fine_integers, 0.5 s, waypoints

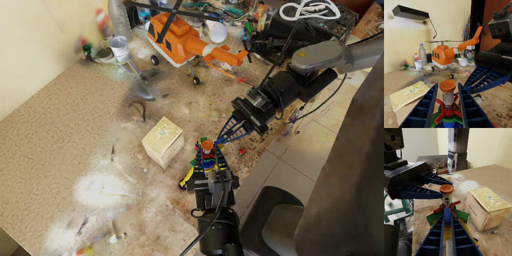R 245 -60 170, 32 89 -33, 94 -34 0, 10. L 256 -2 192, 64 -76 6, -76 -65 0, 34. Camera 156 215 733, 27 -40 -88, -82 -57 0
24537,-5980,16979,-17446,-12281,-12351,1013,25646,-241,19202,16455,-7669,17482,3393

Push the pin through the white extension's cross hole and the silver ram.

24856,-5033,16979,-17287,-12251,-12369,0,25641,-294,19188,16566,-7542,17579,3190
